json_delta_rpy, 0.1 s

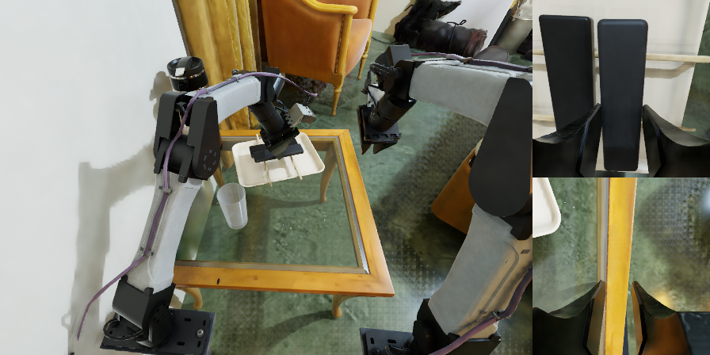R 431 -200 141, 49 4 -87, 9 -100 0, 28. L 495 44 71, 19 -42 -89, -94 -34 -4, 40. Camera -88 -2 567, 68 11 -73, 10 -99 -5

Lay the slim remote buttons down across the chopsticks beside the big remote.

{"left": {"position": {"x": 0.2, "y": 0.0, "z": -1.8}, "grip": 0.26}}
